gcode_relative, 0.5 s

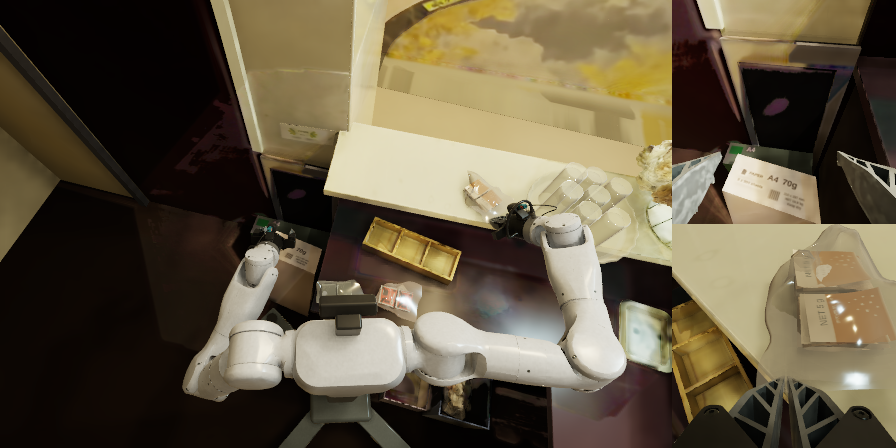R 399 -471 259, 59 33 -74, 49 -87 -1, 1. L 450 201 134, 78 -10 -61, -14 -99 -2, 83. Camera -126 34 1279, 46 -2 -89, -4 -100 0

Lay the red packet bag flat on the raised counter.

T1 G91 G1 X-0.8 Y-0.6 Z0.0 A0.1 B0.1 C-0.1 S30.0
